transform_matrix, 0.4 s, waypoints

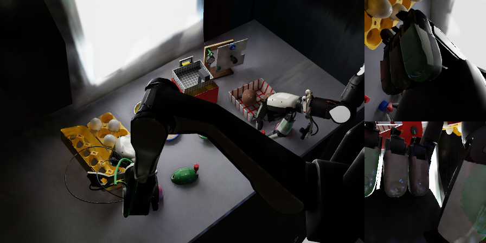R 273 -95 53, -2 86 -51, -100 -3 -1, 29, tips 37 98 78, 40 43 83, 23 72 13, 39 70 2, 56 70 -11. L 357 351 92, 11 -13 -99, 87 -47 16, 74, tips 20 -123 78, 19 -23 83, 15 -74 14, 32 -74 2, 48 -75 -9. Camera -154 505 959, 52 -34 -78, -55 -84 0
right matrix: 0.020 -1.000 -0.020 0.273 -0.510 -0.027 0.860 -0.095 -0.860 -0.007 -0.510 0.053; gripper: 0.029; thumb: 0.037 0.098 0.078; index: 0.040 0.043 0.083; middle: 0.023 0.072 0.013; ring: 0.039 0.070 0.002; little: 0.056 0.070 -0.011
left matrix: 0.481 0.870 0.106 0.357 0.874 -0.467 -0.131 0.351 -0.065 0.155 -0.986 0.092; gripper: 0.074; thumb: 0.020 -0.123 0.078; index: 0.019 -0.023 0.083; middle: 0.015 -0.074 0.014; ring: 0.032 -0.074 0.002; little: 0.048 -0.075 -0.009

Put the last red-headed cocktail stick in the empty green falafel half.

right matrix: 0.024 -0.999 -0.022 0.271 -0.486 -0.031 0.874 -0.084 -0.874 -0.010 -0.486 0.049; gripper: 0.000; thumb: 0.037 0.090 0.076; index: 0.040 0.051 0.080
left matrix: 0.480 0.871 0.105 0.357 0.875 -0.466 -0.132 0.351 -0.066 0.155 -0.986 0.092; gripper: 0.070
